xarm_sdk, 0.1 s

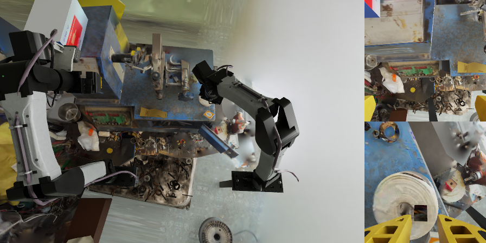R 358 -110 327, 27 -12 -95, -38 -93 1, 23. L 272 347 573, 48 -3 -88, -2 -100 2, 94. Camera -39 12 1132, 32 1 -95, 4 -100 1
right.set_servo_cartesian([357.7, -110.2, 327.2, 179.4, -17.4, -21.9])
right.set_gripper_position(204)
left.set_servo_cartesian([271.8, 347.0, 573.5, 178.7, -28.4, -0.6])
left.set_gripper_position(850)

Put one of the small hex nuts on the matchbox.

right.set_servo_cartesian([371.8, -110.1, 370.3, 182.7, -17.8, -20.0])
right.set_gripper_position(145)
left.set_servo_cartesian([271.8, 347.0, 573.6, 178.7, -28.5, -0.6])
